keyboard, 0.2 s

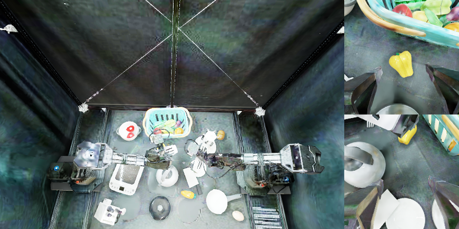R 99 1001 249, -63 73 26, 42 4 91, 68. L -40 1034 305, -13 80 58, 94 -9 34, 68. Camera 1127, 2 89 45, 100 -2 0

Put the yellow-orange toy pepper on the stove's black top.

L> a3 f42 w12
